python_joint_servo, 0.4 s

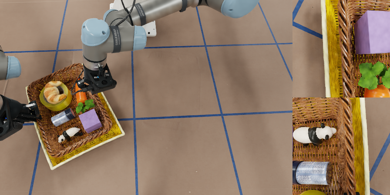R joints 61 -63 78 -74 140 18, 607 -384 103, -11 22 -97, 40 -88 -25, 15. L joints -30 -161 -57 -109 -108 -98, 503 -169 106, 9 -22 -97, 40 -89 24, 16. Camera 872 2 803, -42 5 -90, 7 100 3
right.servo_j([1.058, -1.093, 1.365, -1.287, 2.452, 0.319])
right.gripper.move(0.015)
left.servo_j([-0.517, -2.808, -0.998, -1.903, -1.892, -1.718])
left.gripper.move(0.016)

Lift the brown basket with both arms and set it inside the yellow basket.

right.servo_j([1.044, -1.090, 1.339, -1.253, 2.446, 0.332])
right.gripper.move(0.000)
left.servo_j([-0.513, -2.806, -0.971, -1.931, -1.885, -1.721])
left.gripper.move(0.000)
